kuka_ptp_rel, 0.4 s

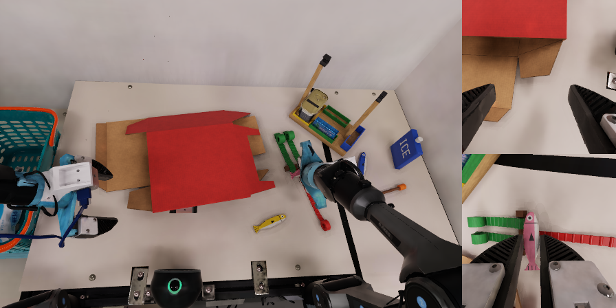R joints 6 80 -35 -24 25 106, 304 -289 40, 46 -12 -88, -87 -24 -43, 20. L joints 15 75 -39 -42 66 117, 221 200 89, 16 -59 -79, -98 -19 -5, 92. Camera 2 -1 711, 47 -12 -88, -5 -99 10

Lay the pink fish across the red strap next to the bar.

R: PTP_REL {A1 -0.38, A2 0.83, A3 -0.09, A4 0.37, A5 0.00, A6 -0.18}
R: GRIP(0.0)
L: GRIP(92.2)
